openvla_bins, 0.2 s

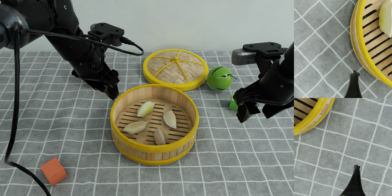R 217 32 499, -11 60 79, 96 -14 24, 55. L -98 -23 568, 25 55 80, 75 41 -52, 55. Camera 503, 0 -73 -68

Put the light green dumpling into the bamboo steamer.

128 128 128 128 128 128 144 113 129 122 128 128 128 142
